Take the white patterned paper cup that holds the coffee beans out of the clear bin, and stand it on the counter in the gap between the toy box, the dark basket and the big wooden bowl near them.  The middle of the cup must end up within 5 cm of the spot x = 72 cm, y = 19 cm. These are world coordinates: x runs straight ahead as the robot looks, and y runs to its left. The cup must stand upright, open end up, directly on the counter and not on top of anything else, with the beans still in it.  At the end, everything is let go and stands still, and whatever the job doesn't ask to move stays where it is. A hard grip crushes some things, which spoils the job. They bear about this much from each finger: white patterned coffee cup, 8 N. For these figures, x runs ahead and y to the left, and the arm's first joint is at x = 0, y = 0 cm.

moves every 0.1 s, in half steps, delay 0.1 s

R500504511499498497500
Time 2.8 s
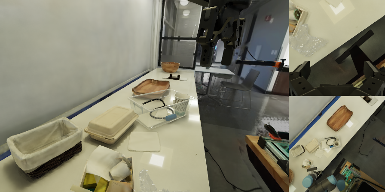C520 R539514329500600498580501560085

R499508522497496497500
R498520549495490491500
R495528570494486489500
R493540604490478483500
R493548624487474479500
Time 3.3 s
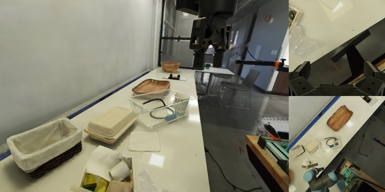C520 R538517338506600496576499565085

R493556644485470476500
R493558648485470474500
R492558650485470474500
R493558648485470474500
R493558648485470476500
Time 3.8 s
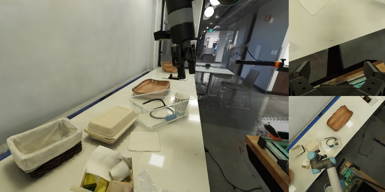C520 R536529370526596489559494581085

R493558648485470476500
R495558649485470476500
R496560647485470474500
R498562648485470474500
R498566646485470474500
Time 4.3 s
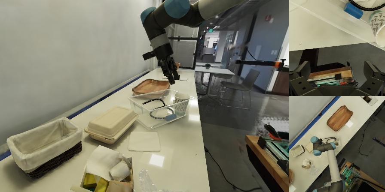C520 R534541404546588487537494593085

R504570642485470476500
R510572636485470476500
R515568608488480484500
R520564583491488490500
R522550543
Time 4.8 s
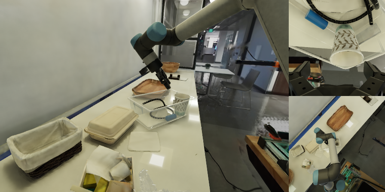C520 R535556433562578490516499599085

R521538522
R514518504
R508510501
R504504500
R504506500
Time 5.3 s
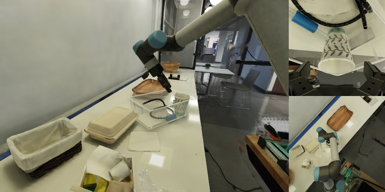C520 R538561437563577490515500599085

R503506499
R503504499
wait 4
R508508497
R513514495
R529532493
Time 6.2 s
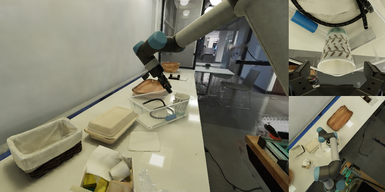C520 R539563437563577490515501599085

R538542493
R549552493
R549552493
R542544495
R533534495
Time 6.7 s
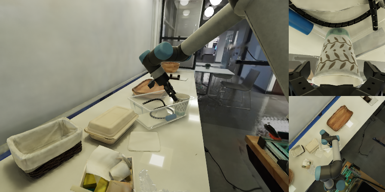C520 R548574435564576489515501599085

R522520499502500501495
R518514499502500501495
R508506501
hold
R499496502
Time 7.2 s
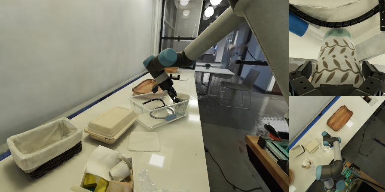C520 R552579435564577490515501599080

R499496502
R499496502
R499496502
R499496502
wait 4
R500490500
R498484499
R497462501
R495446502
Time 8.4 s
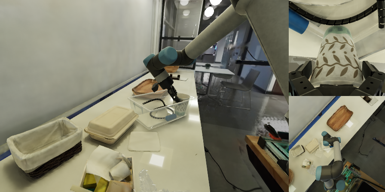C520 R552577435563577490515500599080

R493418501
R491406500
R489396500
R489396500
R489410500
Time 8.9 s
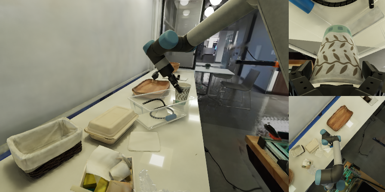C520 R551558435564577490515500599080

R489424500
R492450499
R495464498
R495486498
R495494498
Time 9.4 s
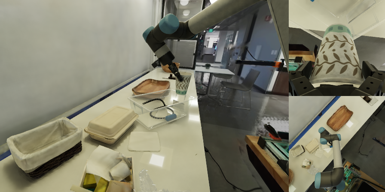C520 R550544435563577490515500599080

R495500498
R496502498
R496502498
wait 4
R491502490
R484502482
R461500454500506500500
R448500435500512500500
R421500403500526500500
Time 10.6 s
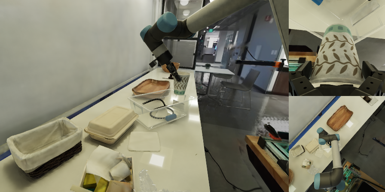C520 R546544430563577489517500599080

R407500389500534500500
R394500374500540500500
R391502372500540500500
R389502370500542500500
R389502372500542500500
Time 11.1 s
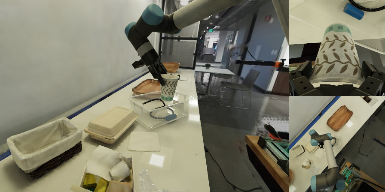C520 R524544404558577473543500590080

R391502371498542499500
R391502371498542499500
R391502371499542497500
R391502372501542498500
R389502372500542500500
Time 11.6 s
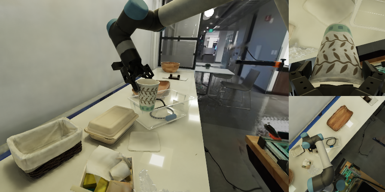C520 R499544375546577455570500571080

R389502370500542500500
R389502370500542500500
R389504372500540500500
R390504374500540500500
R389504372500542500500
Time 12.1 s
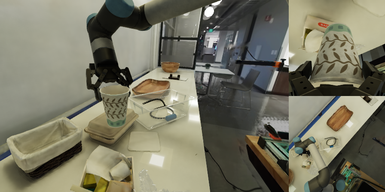C520 R474544346529577443589500545080

R391502372500542500500
R389502372500542500500
R392510373498538499500
R394516374499538497500
R410542392498524499500
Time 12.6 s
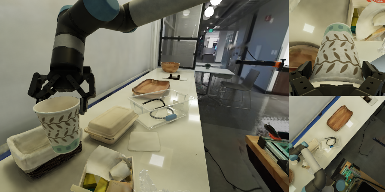C520 R449544318509577437599500515080

R424564409501510498500
R450604440
R464624458
R484626482
R493612490
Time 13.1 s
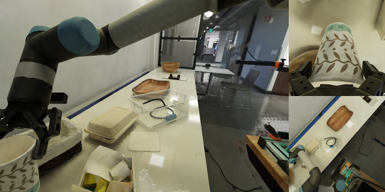C520 R435562301505577436600500508080

R503580499
R504560500
R504538500
R504532500
R503520499
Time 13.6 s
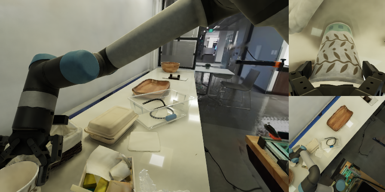C520 R434577301505577436600500508080

R504514500
R504508500
R504506500
R502506501
R502506501
R502504501
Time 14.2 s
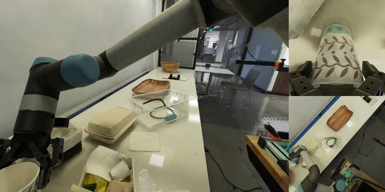C520 R435578301505577436600500508080

hold
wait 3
R499498502500500500505
R499498502500500500505
R500490511
R499482517
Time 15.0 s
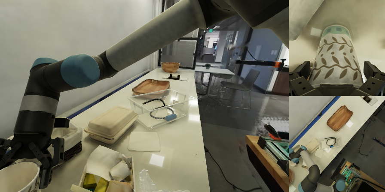C520 R435579301505577436600499508085

R496454538
R493432554
R491414568
R493412569
R493428554
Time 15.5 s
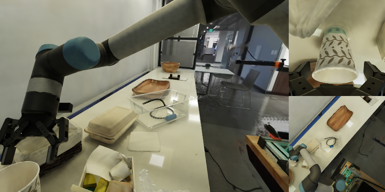C520 R434568311506577436600499508085

R494446539
R496472518
R496482509
R499490502
R497490501
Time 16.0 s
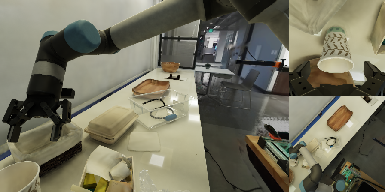C520 R434561317506577436600499508085

R500492500
R499492502
R500494500
hold
hold
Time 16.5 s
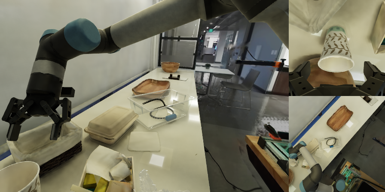C520 R434560317505577436600499508085

hold
hold
hold
hold
hold
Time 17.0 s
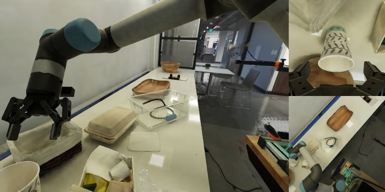C520 R434560317505577436600499508085

hold
hold
hold
hold
hold
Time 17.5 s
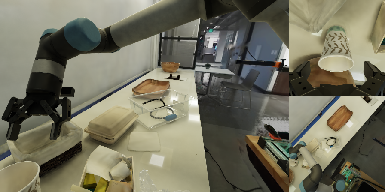C520 R434560317505577436600499508085

done
